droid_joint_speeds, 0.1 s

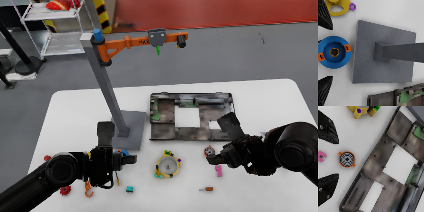R joints -38 -49 42 -109 -87 67 -33, 461 -173 74, 41 23 -88, 50 -87 0, 60. L joints -39 52 -57 -108 108 36 63, 459 193 39, 45 -1 -89, -1 -100 1, 85. Camera 144 -2 845, 56 5 -82, 1 -100 -5

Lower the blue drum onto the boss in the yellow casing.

[0.00, 0.00, 0.00, 0.00, 0.00, 0.00, 0.00, 0.37, -0.01, -0.05, -0.03, 0.10, -0.07, 0.00, -0.07, 0.09]
